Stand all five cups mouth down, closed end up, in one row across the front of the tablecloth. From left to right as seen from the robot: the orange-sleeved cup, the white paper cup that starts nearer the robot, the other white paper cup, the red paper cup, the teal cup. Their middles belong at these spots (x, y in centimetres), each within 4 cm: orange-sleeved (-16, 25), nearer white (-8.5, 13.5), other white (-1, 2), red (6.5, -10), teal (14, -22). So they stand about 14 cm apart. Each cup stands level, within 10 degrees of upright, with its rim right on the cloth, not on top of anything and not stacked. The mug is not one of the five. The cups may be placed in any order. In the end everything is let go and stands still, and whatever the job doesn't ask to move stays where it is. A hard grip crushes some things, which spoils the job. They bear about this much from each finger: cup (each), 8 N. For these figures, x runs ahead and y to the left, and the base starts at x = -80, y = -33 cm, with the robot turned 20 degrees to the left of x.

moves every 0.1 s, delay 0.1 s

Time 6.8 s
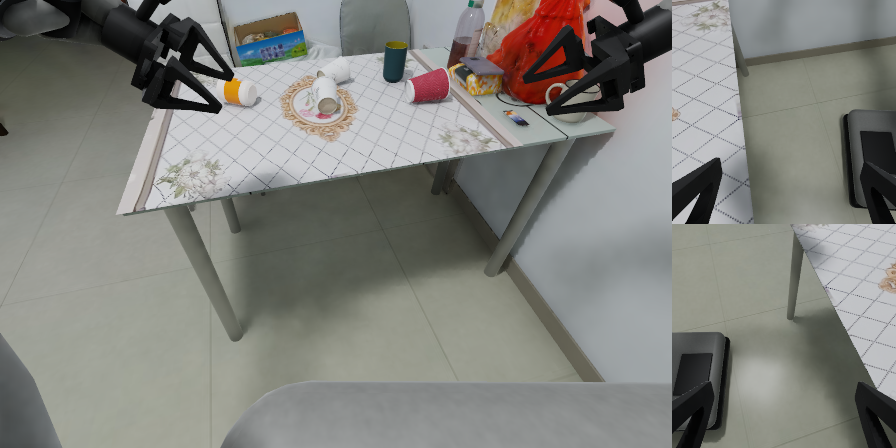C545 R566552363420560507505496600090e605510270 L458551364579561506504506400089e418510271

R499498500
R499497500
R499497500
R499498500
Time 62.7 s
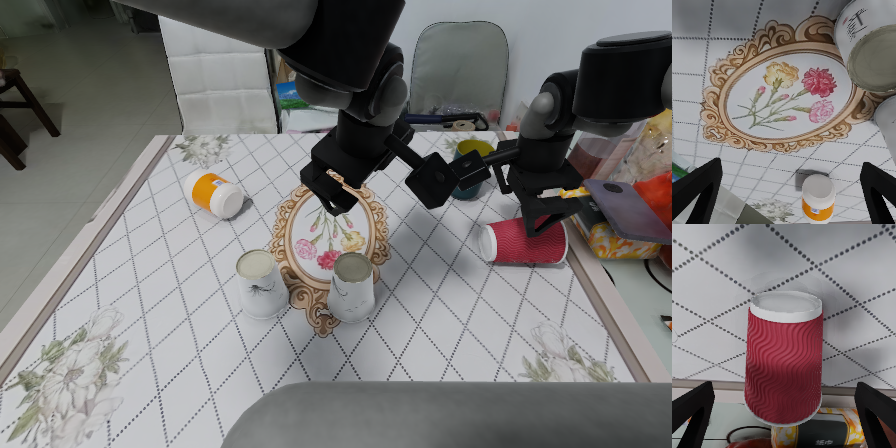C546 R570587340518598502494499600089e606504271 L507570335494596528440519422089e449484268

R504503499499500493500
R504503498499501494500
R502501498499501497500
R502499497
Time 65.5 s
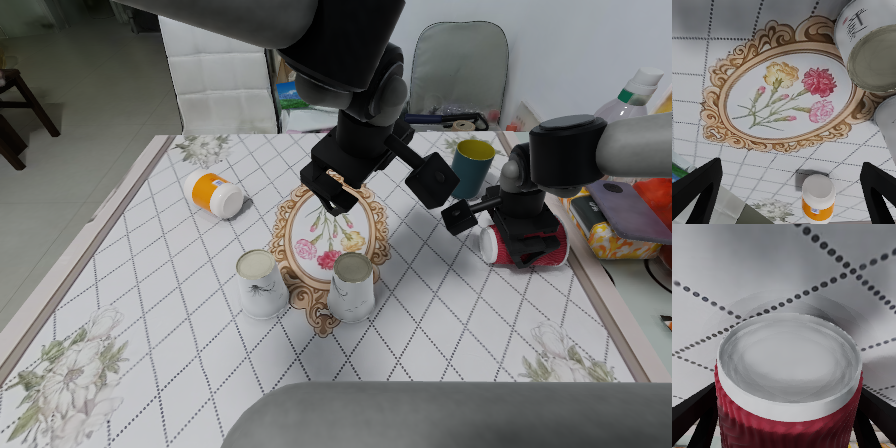C546 R575605340525597501496500600078e605513279 L507570335494596528440519422089e449484268

R499500501500500500495
R499499502501500500495
R500499501501500500495
R501499500500501500495
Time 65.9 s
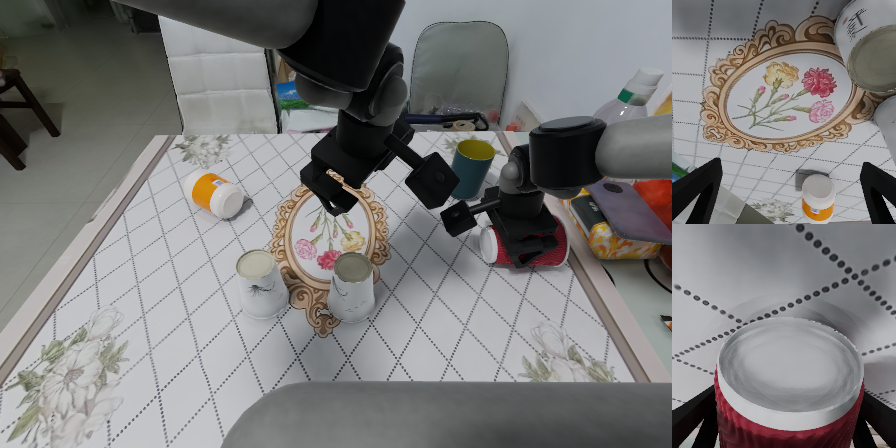C546 R574606340525597501495500600074e606513279 L507570335494596528440519422089e449484268

R500499500500501500509
hold
hold
hold
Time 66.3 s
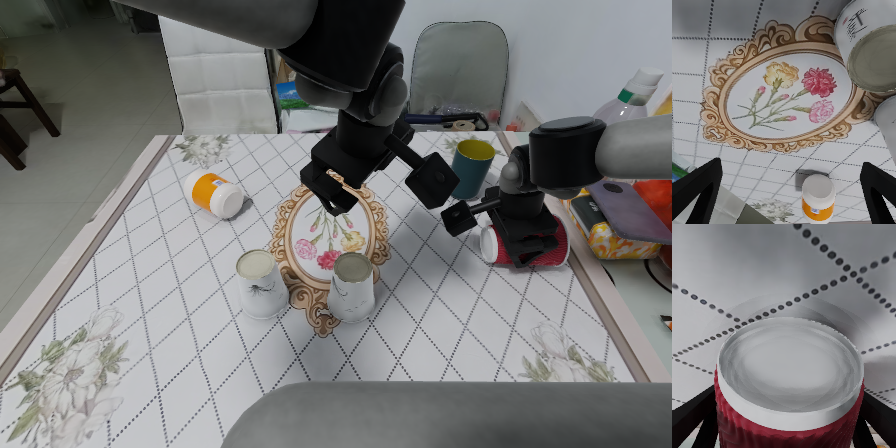C546 R575606340525597501496500600074e606512278 L507570335494596528440519422089e449484268

hold
R500493500
R500488500
R500477500
R499469500
R499477501
R499490501
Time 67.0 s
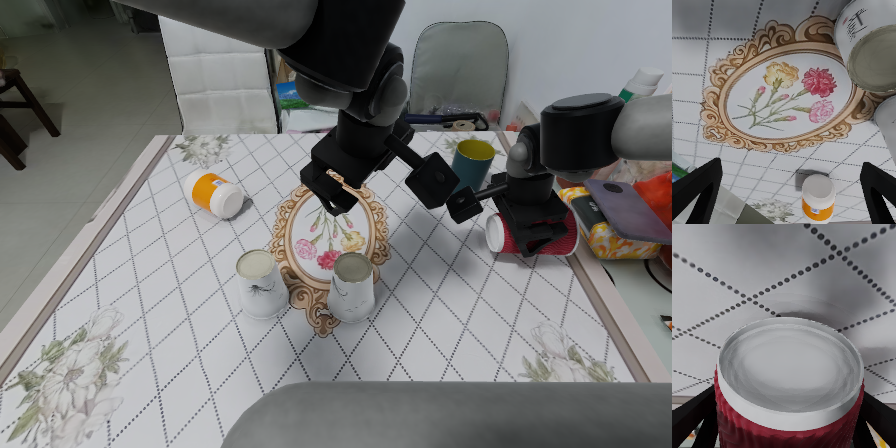C546 R575598340526597502496499600074e606509276 L507570335494596528440519422089e449484268

R499500497
R499501497
R499500497
R499500497
R499500498
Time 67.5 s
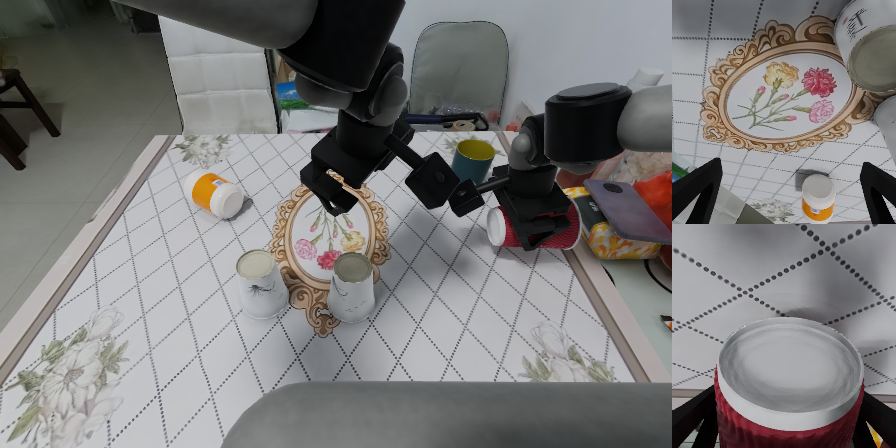C546 R575596341525597502496499600074e606508275 L507570335494596528440519422089e449484268

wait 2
R499494499499499505500
R498489499499499510500
R498482500500501514500
R497481498500501517500
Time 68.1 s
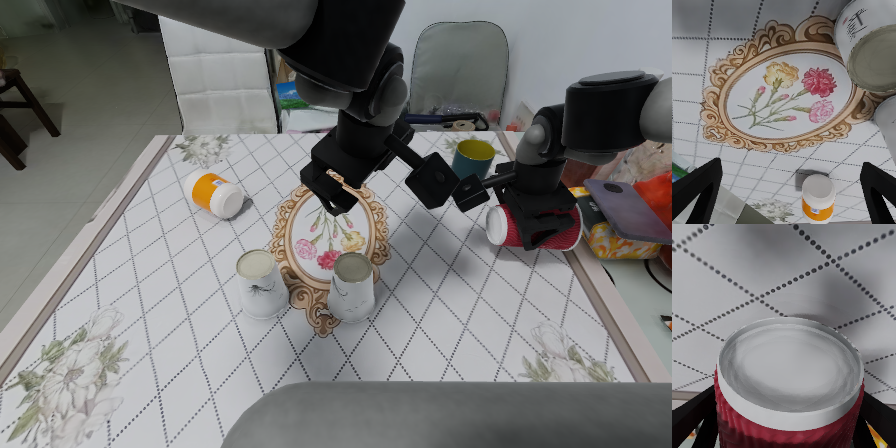C546 R573594339516599500494501600074e608508272 L507570335494596528440519422089e449484268

R494483496500501518500
R493484495500502518500
R489486493500501518500
R489487493500501518500
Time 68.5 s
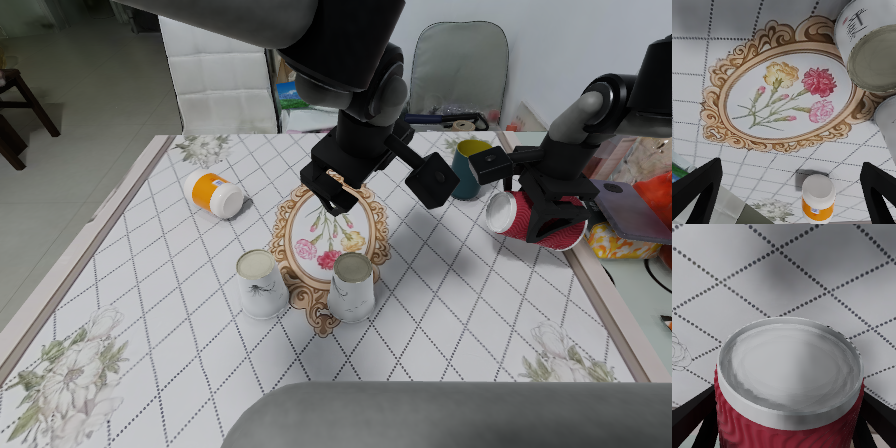C546 R569587337490599498494502600074e612506263 L507570335494596528440519422089e449484268

R488489492500501518500
R487491492500501518500
R486492492500501518500
R486493492500501518500
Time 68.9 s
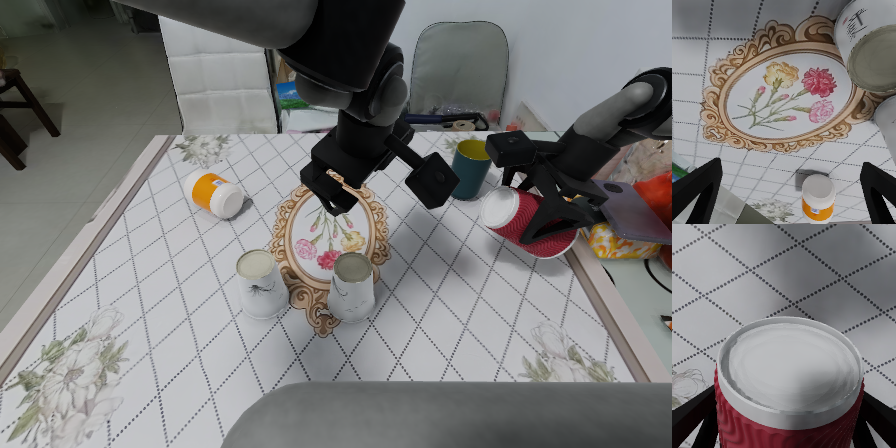C546 R562583332461592496494502600074e615506255 L507570335494596528440519422089e449484268

R486494491500501518500
R485495491500501518500
R485497491500501518500
R485499490500501518500
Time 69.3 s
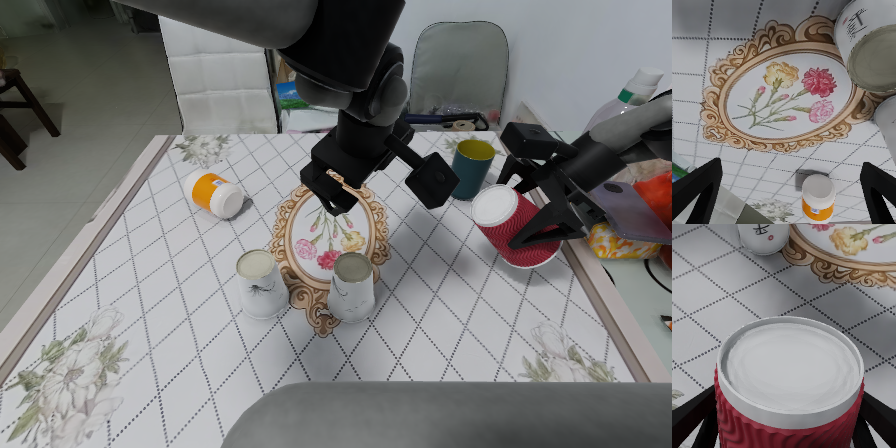C546 R556580328440580495493501600074e616507252 L507570335494596528440519422089e449484268

R486502488498502518500
R486503489498502517500
R486504490499502517500
R485505490499501518500
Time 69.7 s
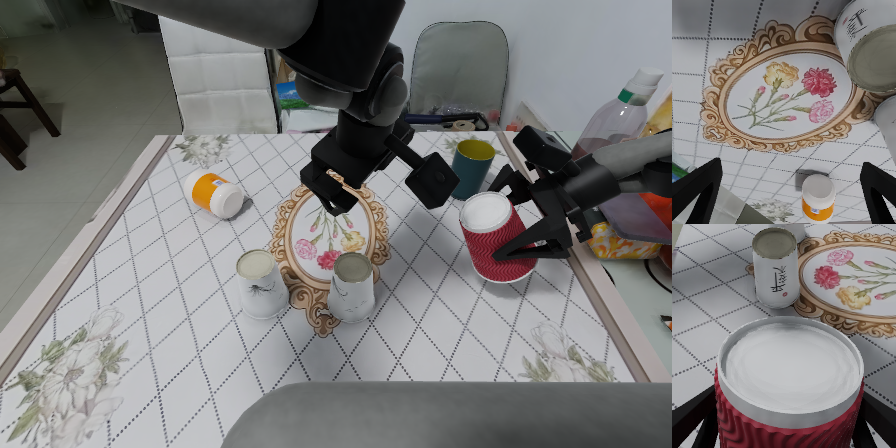C546 R548580323422562494493500600074e617509251 L507570335494596528440519422089e449484268

R487508490498501518500
R487510491498502518500
R487512491498502518500
R487514492498501519500
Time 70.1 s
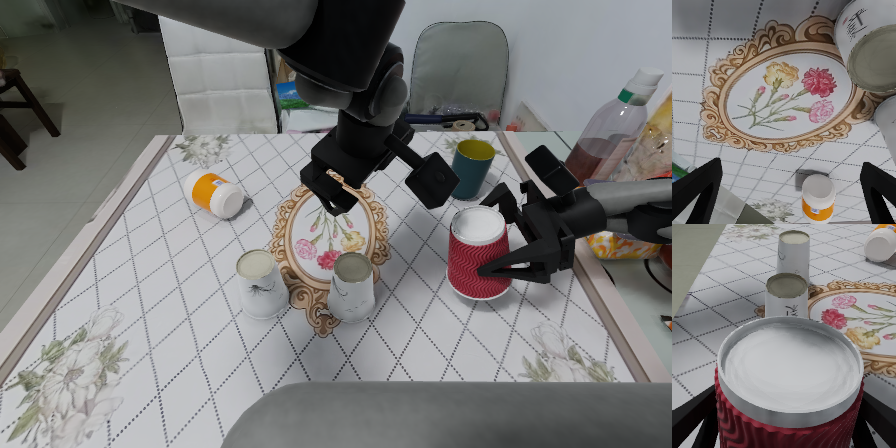C546 R543582319408540494493500600074e618514254 L507570335494596528440519422089e449484268

R491517495498501518500
R494519496497501516500
R496514497497500511500
R497511498499500505500
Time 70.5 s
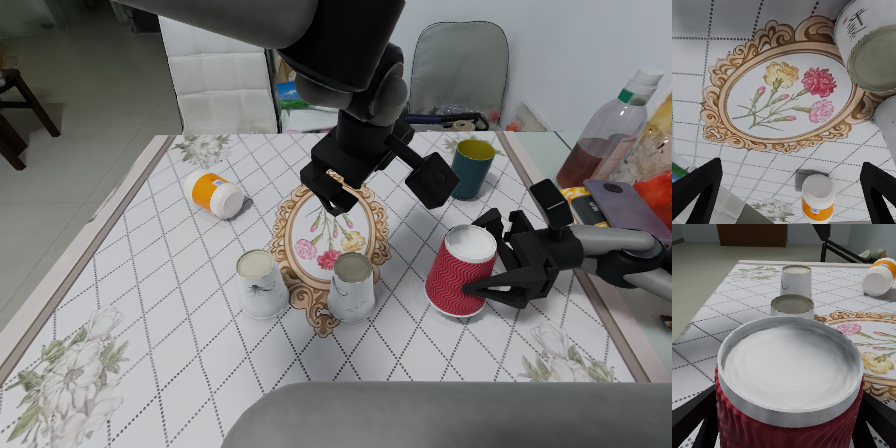C546 R540589316401515494494501600074e619525260 L507570335494596528440519422089e449484268

R498508501
R500508503
R500508503
R500505503
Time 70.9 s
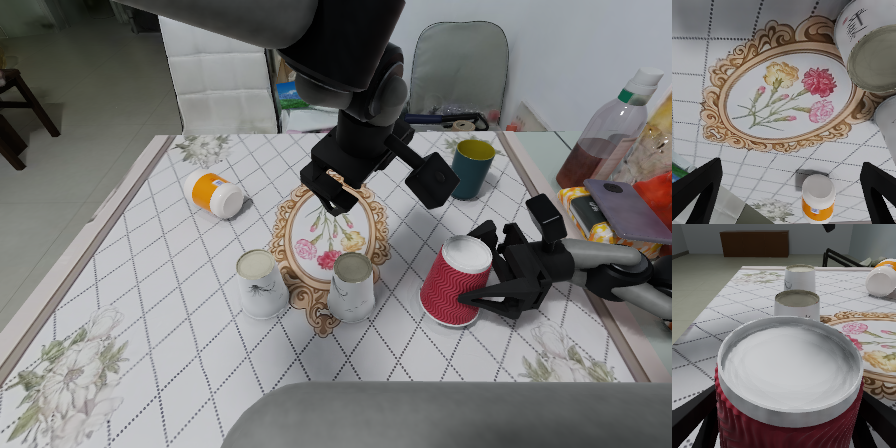C546 R539591316401514494494501600074e619528262 L507570335494596528440519422089e449484268

R500504502
R500505503
R500506503
R500505503
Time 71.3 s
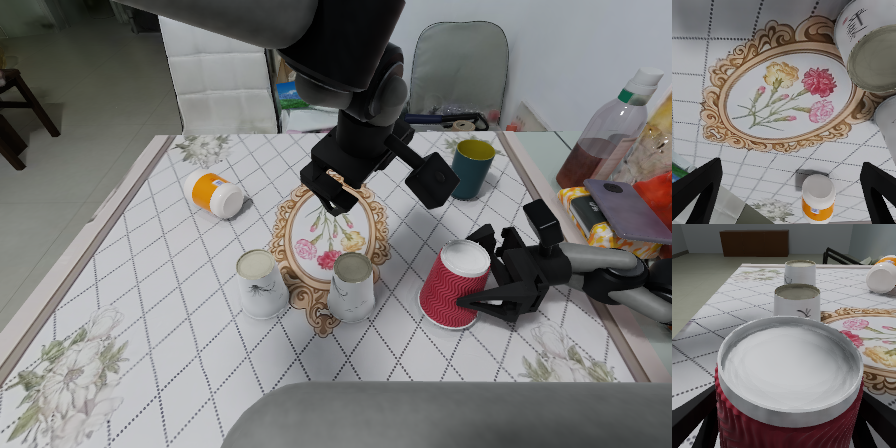C546 R539593316401514494494501600074e619530262 L507570335494596528440519422089e449484268

R500503503500500499516
R500501503500500499516
R500500502501500500509
R500501502
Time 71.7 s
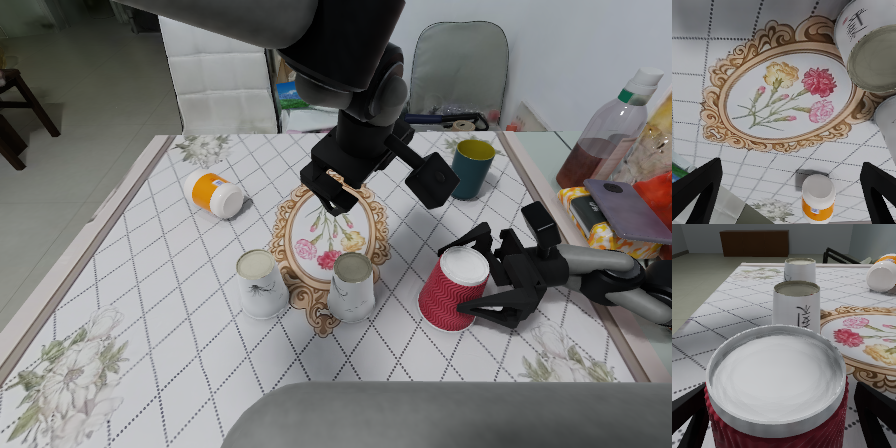C546 R539594316401513494494501600089e619530263 L507570335494596528440519422089e449484268

R500501502
hold
hold
hold
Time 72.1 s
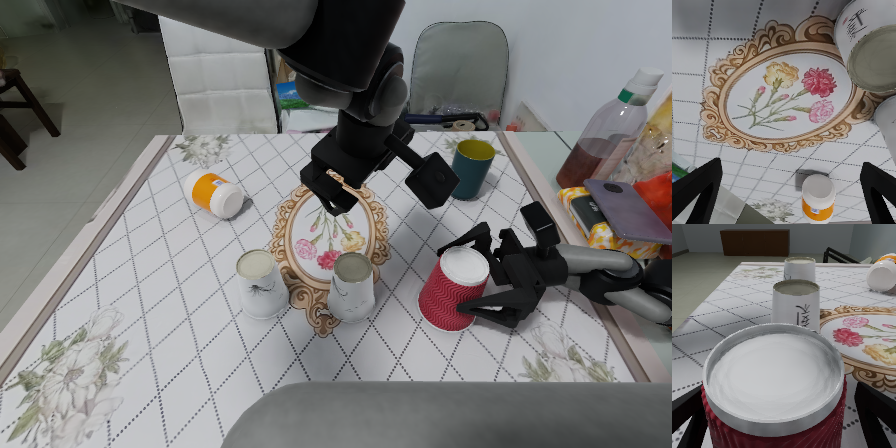C546 R539594316401514493493501600089e619530263 L507570335494596528440519422089e448484268

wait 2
R500486501 L488500507499500501500
R500474501 L475502514499499502500
R501465500 L465502519499498502500
R502466499 L463503519498497502500
R502469497 L466502517498498503500
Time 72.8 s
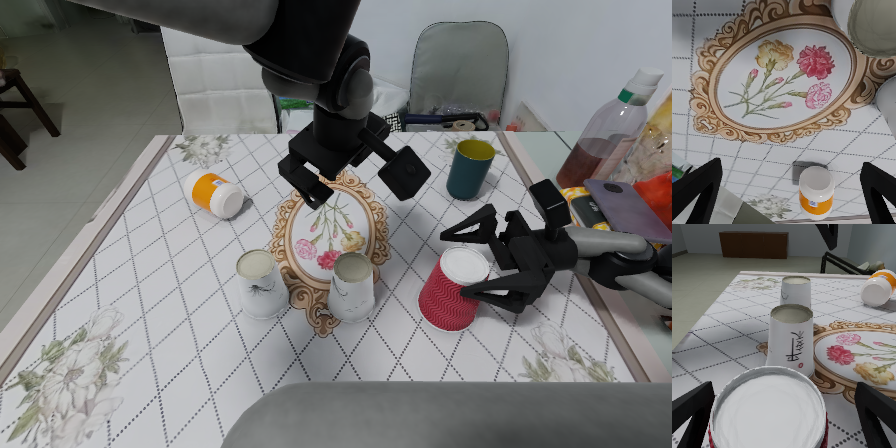C546 R539584317401513494494499600089e619525260 L498571339492596527440517422089e446485267

R501468497 L466503517498498503500
R501468498 L466503517498498503500
R501468498 L465503517498498503500
R501481498 L465504517498498503500
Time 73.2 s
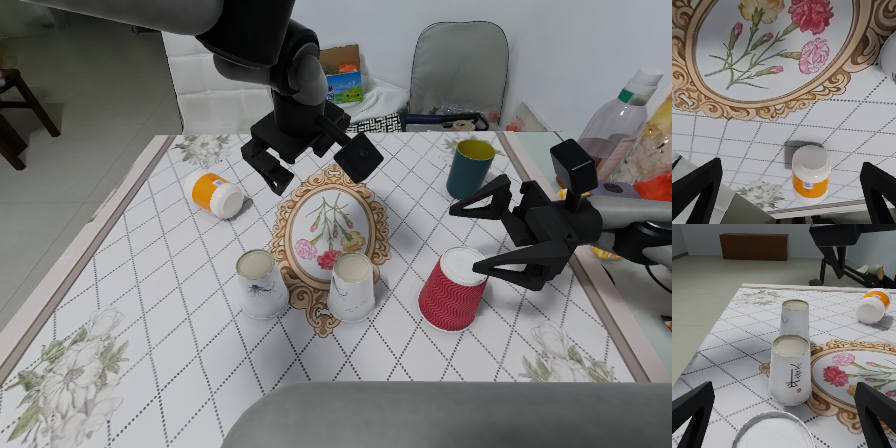C546 R539570317401513494494500600089e619517254 L484572348488596524441513420089e443487267

R501493498 L464505517498498503500
R500499498 L465505516498498503500e490510505
R500499498 L465506516498498503500e490510506
L467506517498498502500
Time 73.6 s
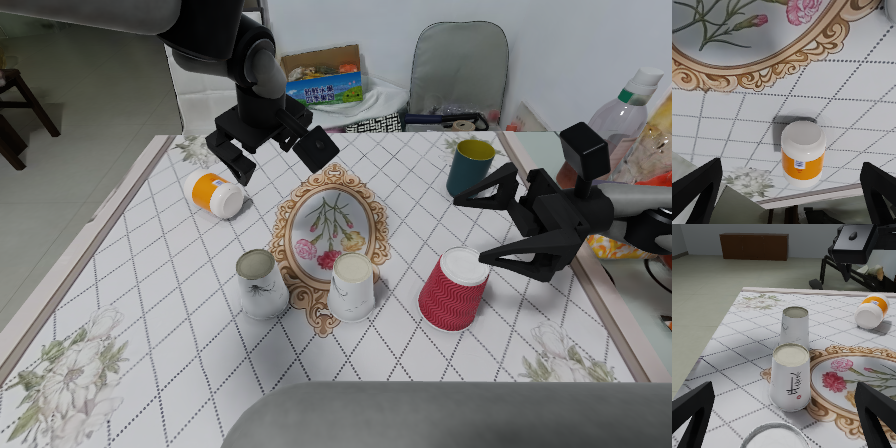C546 R539569317401514494494500600089e619515253 L472574353484596522442509419089e440490269

L467505518499498502500
L469508517499499502500
L470510516498499503500
L473511515498499503500
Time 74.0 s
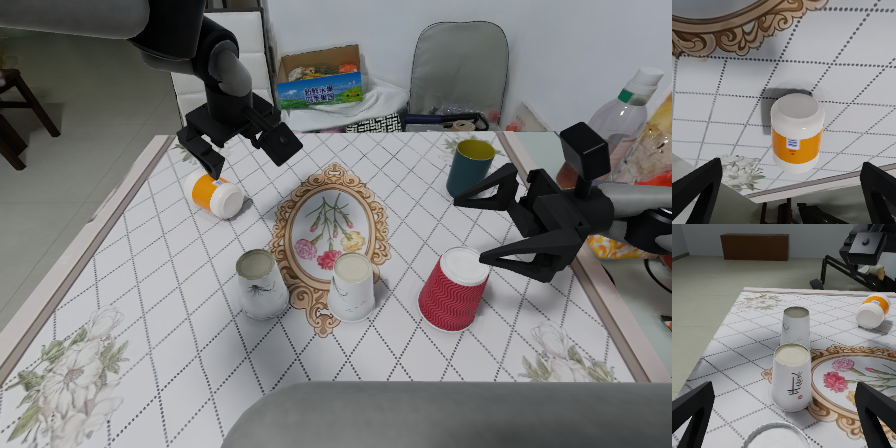C546 R539569317401514493493500600089e619515253 L459577360481596519444506417089e438494272

L484507510
L493509507
L494511507500500501500
L493512507
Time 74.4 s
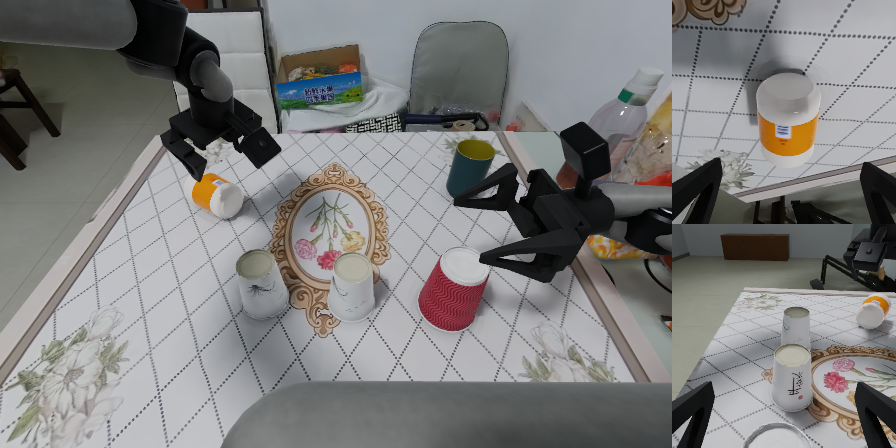C546 R539569317401514493493500600089e619515253 L451582363478596517446502416089e438497275

L495510506499500501500
L496507506
L498505505
L500504504
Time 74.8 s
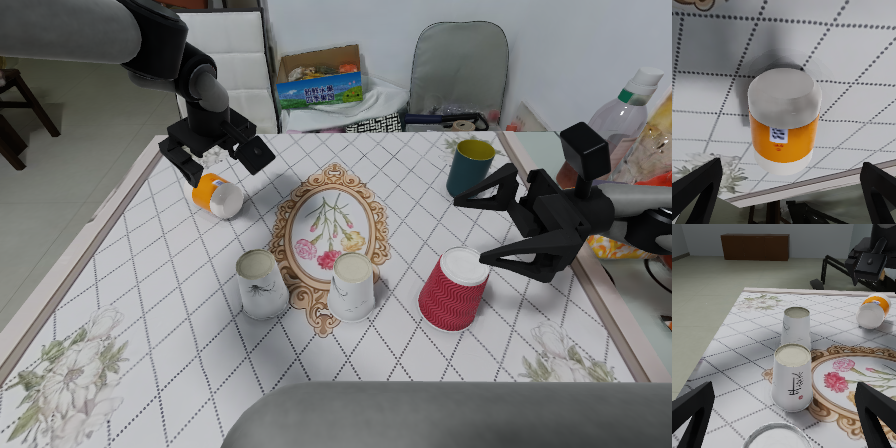C546 R539569317401514493493500600089e619515252 L448585365477596515447501415089e438499277

L500503505
L499503505501501501500
L499502505
L500503504
